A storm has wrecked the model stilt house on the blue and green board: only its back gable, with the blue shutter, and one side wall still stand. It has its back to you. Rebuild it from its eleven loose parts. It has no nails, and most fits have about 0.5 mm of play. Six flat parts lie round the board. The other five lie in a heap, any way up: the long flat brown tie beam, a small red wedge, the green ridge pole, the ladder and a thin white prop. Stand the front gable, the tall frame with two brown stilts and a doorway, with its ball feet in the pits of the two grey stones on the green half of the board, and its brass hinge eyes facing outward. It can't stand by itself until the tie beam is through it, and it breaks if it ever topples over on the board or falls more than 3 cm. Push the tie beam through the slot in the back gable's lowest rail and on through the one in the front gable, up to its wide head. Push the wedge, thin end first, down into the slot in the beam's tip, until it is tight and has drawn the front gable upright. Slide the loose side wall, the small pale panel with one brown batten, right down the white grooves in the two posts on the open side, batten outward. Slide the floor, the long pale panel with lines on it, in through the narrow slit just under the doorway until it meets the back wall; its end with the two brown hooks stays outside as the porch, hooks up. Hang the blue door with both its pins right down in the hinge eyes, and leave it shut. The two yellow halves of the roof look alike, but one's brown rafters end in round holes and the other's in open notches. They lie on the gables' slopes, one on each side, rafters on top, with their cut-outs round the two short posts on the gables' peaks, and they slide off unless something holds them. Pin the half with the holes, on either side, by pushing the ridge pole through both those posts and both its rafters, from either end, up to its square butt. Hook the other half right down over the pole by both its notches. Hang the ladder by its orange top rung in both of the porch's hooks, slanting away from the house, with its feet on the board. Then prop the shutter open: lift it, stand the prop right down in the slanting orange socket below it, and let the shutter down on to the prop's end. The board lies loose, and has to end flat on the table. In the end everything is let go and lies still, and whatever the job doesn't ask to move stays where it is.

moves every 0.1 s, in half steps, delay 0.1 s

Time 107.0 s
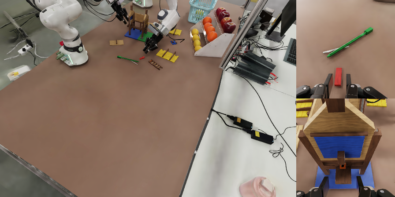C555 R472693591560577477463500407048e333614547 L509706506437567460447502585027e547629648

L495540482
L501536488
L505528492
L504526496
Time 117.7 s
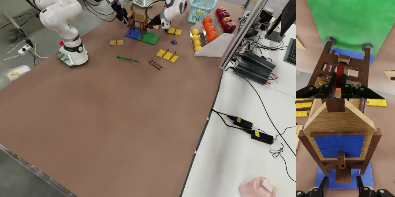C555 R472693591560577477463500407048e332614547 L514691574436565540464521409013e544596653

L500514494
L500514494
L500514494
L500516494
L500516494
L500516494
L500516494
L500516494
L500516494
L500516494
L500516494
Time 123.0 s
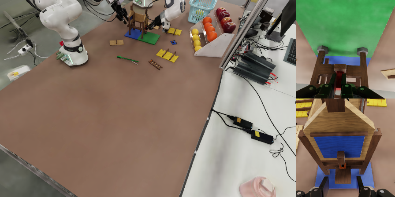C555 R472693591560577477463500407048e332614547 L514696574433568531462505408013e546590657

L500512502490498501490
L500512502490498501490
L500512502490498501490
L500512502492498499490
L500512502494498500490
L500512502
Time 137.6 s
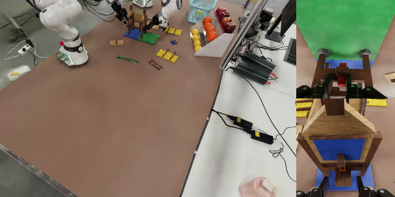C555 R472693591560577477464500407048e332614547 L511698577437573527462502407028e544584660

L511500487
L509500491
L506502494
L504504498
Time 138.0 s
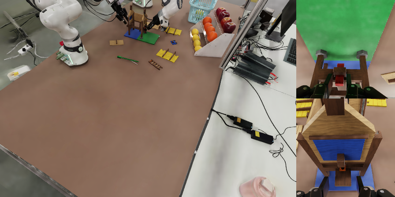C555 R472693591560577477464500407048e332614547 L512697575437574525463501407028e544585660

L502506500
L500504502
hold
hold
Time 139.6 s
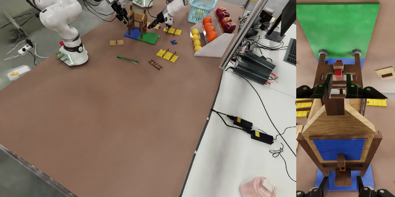C555 R472693591560577477464500407048e332614547 L519690571437574524463499407028e546585660

L501496512
L501496510
L501496508
L502496506
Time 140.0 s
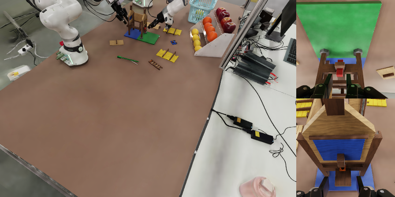C555 R472693591560577477464500407048e332614547 L519690572437573525462499408028e546585660

L502496502
L502496502
hold
hold
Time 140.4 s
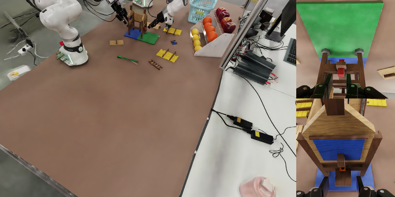C555 R472693591560577477464500407048e332614547 L519690572437573526462500408028e546585660

hold
hold
R488482495502504502500 L512484507496504502500
R477466488502510502500 L523470510492508503500
R464466473506524506500 L529470516481520507500
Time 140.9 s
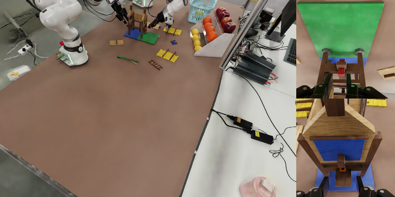C555 R472693591559577477463501407048e332614547 L520689572437573526462501407028e546585660

R449474458507538509500 L529478520471532510500
R444488448507548511482 L522488526465540511540
R446498442507552509482 L516498531463542513540
R450504440506554506485 L511504535461544515540
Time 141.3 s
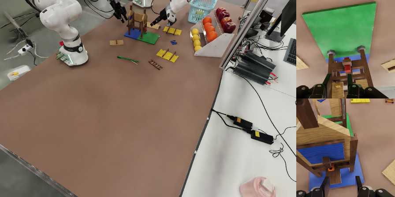C555 R467689586551580470448502415040e332611546 L525686574438574526451489414036e548583663

R454506440506554506495 L511506535461544515540
R454508442504554504500 L512508533459544515539
R458510443502556504500 L512510531459544513530
R460512443500556504500 L512512529457544513520
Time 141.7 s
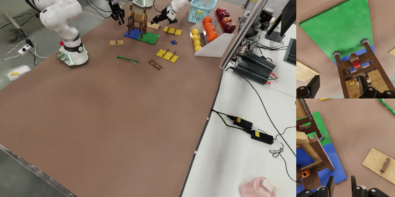C555 R461691578539583461428501431030e332611546 L528686579438574527435471429074e550581666

R462512443498556502500 L510512527457544511510
R464514447498556502500 L510514527455542511500
R464514449496556500500 L510514527455542511500
R465516453494556500500 L510514529455544513500
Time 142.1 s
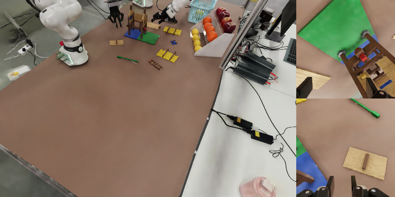C555 R455694567524584451410500456030e334611548 L531687583439575526424454454089e552579669

R465520455492556499500 L512514529457544511500
R471534464492546497500 L512514527457544511500
R474548468492534497500 L510514527457544511500
R481542481494522498500 L510514527457544511500
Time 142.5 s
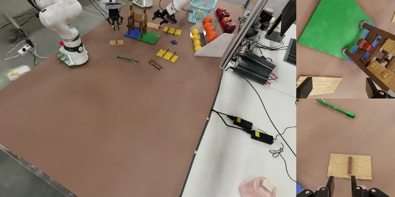C555 R451697560512582445403499478030e336611550 L534688587439575526420443480089e555577672

R484530493496512498500 L510514527457544511500
R490518503498508498500 L510514527457544511500
R492510505500506498500 L510514525455544511500
R494510506500506498500 L510514525457544511500
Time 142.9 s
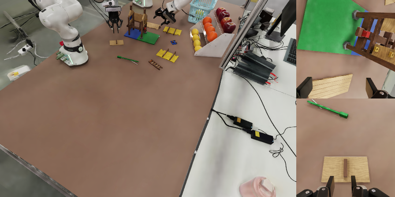C555 R450700559510582443402499481030e337612551 L536689591440576525422437504089e556576675

R494510506 L510514527457544511500
R496508506 L510514527457544511500
R500506504 L508514525457544511500
R502504502 L508514525457544509500
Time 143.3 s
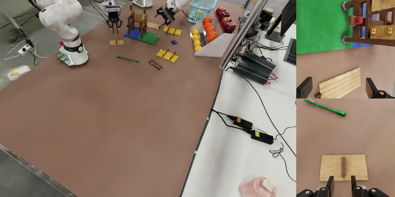C555 R449701559509582443401499483030e337613551 L539691595440576524432436535089e559575678

L508514525457544509500
L508514525457544509500
L510514527457544509500
L510514527457544509500
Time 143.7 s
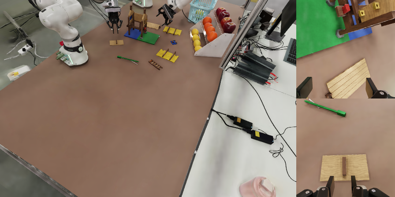C555 R449701559510581442401500483030e336615551 L541692598441577523443440556089e561574681

L510512527457544509500
L510512525459546509500
L510512525459546509500
L510514523459546509500
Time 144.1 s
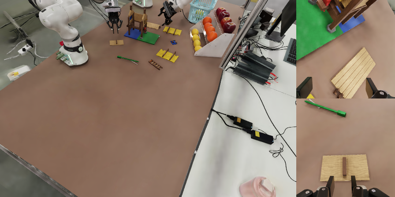C555 R449701559510581442401500483030e336615551 L543694602441578522461448576089e563574685

L508514521457544509500
L508516521457544509500
L508516521457546509500
L508516521459546509500
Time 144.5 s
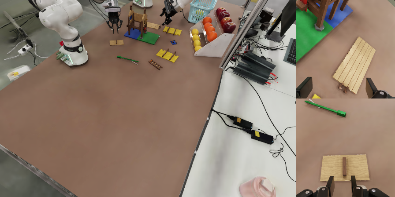C555 R449701559510581442401500483030e336615551 L546696607442578522485464592089e565573689

L506516521459546509500
L507518517459546509500
L505520516459546509500
L505522514459546509500
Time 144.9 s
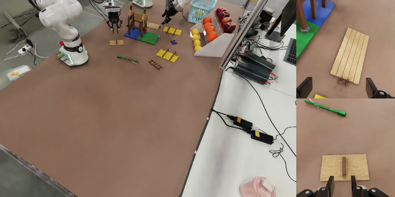C555 R449701559510581443401500483030e336615551 L549697611443579522505477597089e567573692

L503524512457546511500
L502526506465534509500
L498526502475522508500
L496526498482514505500
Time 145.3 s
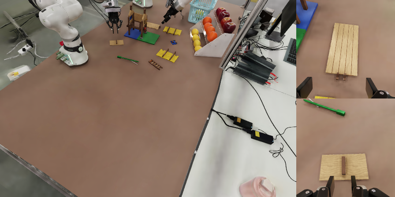C555 R449701559509582443401499483030e337614551 L551699615444580521525492596089e569573695

L494526494484510503500
L495524492486508503500
L494524494486508503500
L497520492488506503500
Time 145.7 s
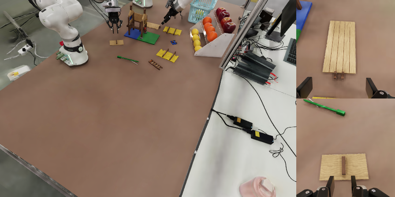C555 R449701559509582443401499483030e337614551 L551702616444580521530496595089e571575696

L497516492490504503500
L495514490490502501500
L495512488490502501500e498500496
L495510488490502501500
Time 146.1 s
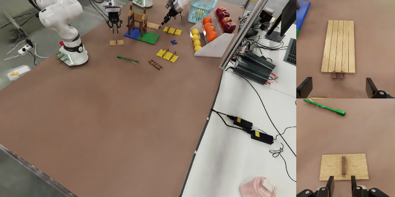C555 R449701559509582443401499483030e337614551 L551703616444580521530497595089e571575696

L495510488490502501500
L493506489494502502500
L492504493
L494500494
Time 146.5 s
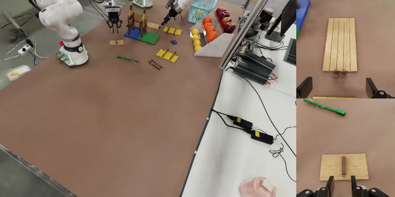C555 R449701559509582443401499483030e337614551 L551704616444581519532500595089e571575696

L496500496
hold
hold
hold
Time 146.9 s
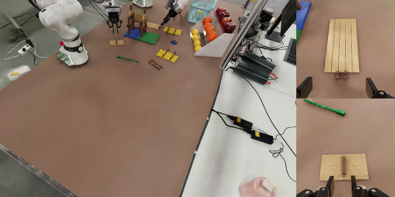C555 R449701559509582443401499483030e337614551 L551705615443580518532501595089e571576696

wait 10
R503508482
R507518464
R508530446
R506538440
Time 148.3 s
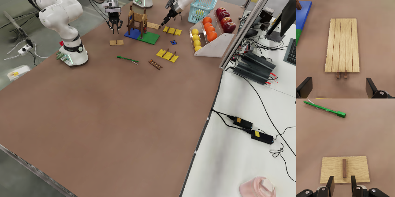C555 R450701556509581442401500484030e337614551 L551705615443581518531501595089e571576696

R504540448
R501542462
R500542476
R499542484
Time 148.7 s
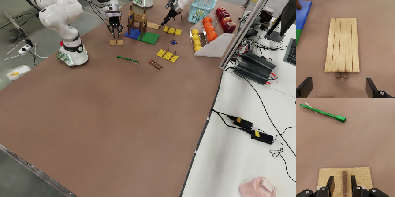C555 R451705549509581442401500484030e336615551 L551704615444581518531501595089e571576696

R499538488
R501528492
R500526496
R502528500e502508504
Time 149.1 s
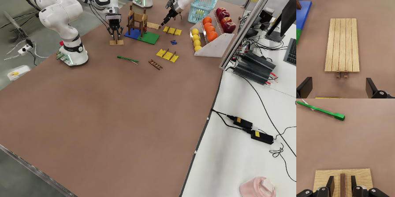C555 R451709547509581442401500484030e336616551 L551704615444581518532501595089e571575696

R502526500e504506504
R502526500
R500528502
R500528502
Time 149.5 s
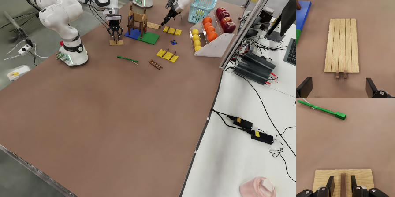C555 R451710547510580442402500482030e336616551 L551704615444580518532500595089e571575696

R500528502
R502524502
R502520502
R502518502
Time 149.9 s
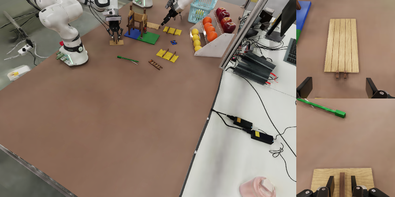C555 R451712547510580442402500482030e336616551 L551704615444580518532500595089e571575696

R502518502
R502518502
R504514500
R504508500
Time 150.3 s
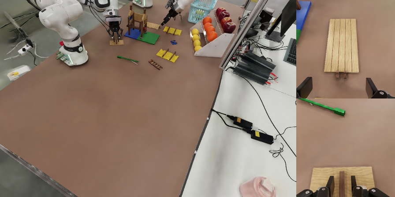C555 R451713547510581442401500483030e336617551 L551704615444580518532500595089e571575696

R502504500
hold
hold
R500500502498498500470
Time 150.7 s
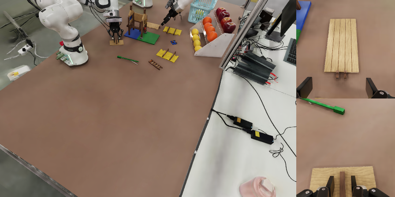C555 R451714547509582443401500484030e337617552 L551704615444580518532500595089e571575696

R500500502498498500470
R500500502498498502473
R496500502498498502483
R496500502498498502491
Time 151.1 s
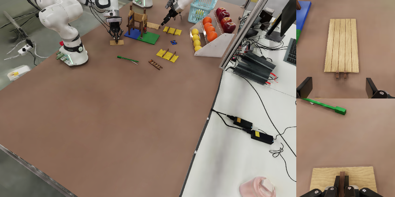C555 R452714547510581443401500483009e337617552 L551704615444580518532500595089e571575696

R496500502498498502491
R496500502498500502491
R496500502
R496500502
R496500502
R496500502
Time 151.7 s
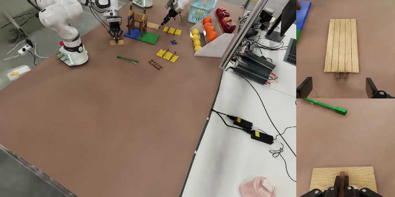C555 R452714547510581442402500482009e337618552 L551704615444580518532500595089e571575696

R496502502
R496502502
R496502502
R496502500
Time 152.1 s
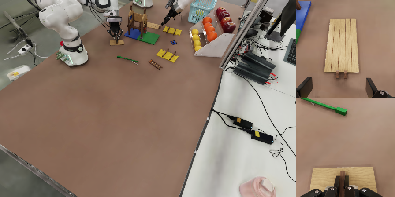C555 R451714547510581442402499482009e337617552 L551704615444580518532500595089e571575696

R496502500
R496502500
R496502500
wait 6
R497476514506498500491
R498450530512496501491
R497420562526492500491
R499392588536488499491
R496380604546484499491
R490378606550484500491
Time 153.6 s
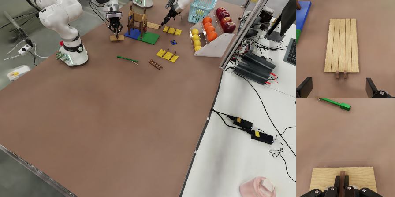C555 R452705557512586451402502479009e336613550 L551704615444580518532500595089e571575696

R488380601554484502491
R489380593556484502491
R492378586556484500491
R494378580556486500491
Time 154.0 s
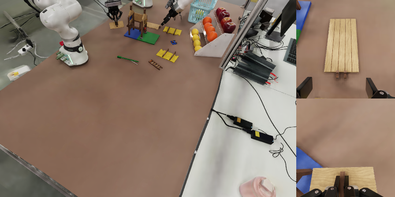C555 R450688575514596474404507472009e333602544 L551704615444580518532500595089e571575696

R497376572558488498491
R501374566558488498491
R506372557560490496491
R510372549560492498491e498418424
